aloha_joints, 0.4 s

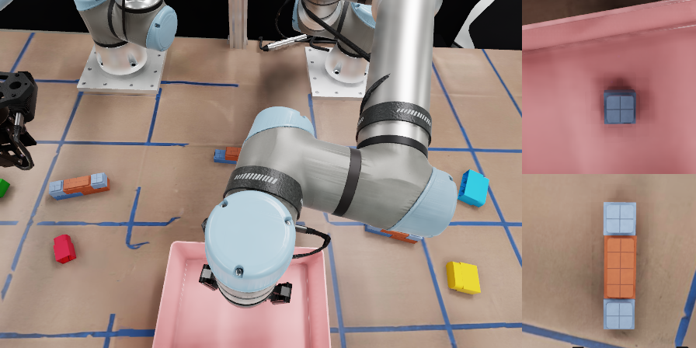R joints 68 -91 116 -115 -90 234, 468 -420 181, 0 0 -100, 97 24 0, 50. L joints -106 -137 -49 -83 90 177, 737 27 166, 0 0 -100, 22 98 0, 50. Camera 812 19 714, -49 6 -87, 2 100 6
[-1.848, -2.399, -0.851, -1.455, 1.575, 3.088, 0.57, 1.185, -1.592, 2.024, -2.015, -1.569, 4.085, 0.57]

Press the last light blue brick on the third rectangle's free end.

[-1.849, -2.467, -0.985, -1.255, 1.574, 3.085, 0.57, 1.185, -1.592, 2.024, -2.015, -1.569, 4.085, 0.57]
